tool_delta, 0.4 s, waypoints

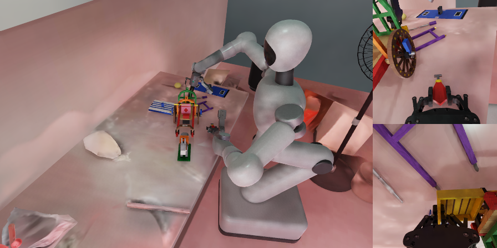R 10 954 1323, -26 97 -2, -6 -3 -100, 5. L 165 963 1050, -9 43 90, 99 13 4, 25. Camera 1016, 0 66 75, 100 0 0

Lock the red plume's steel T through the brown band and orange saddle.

R502536508496499500495 L522478472497494535475
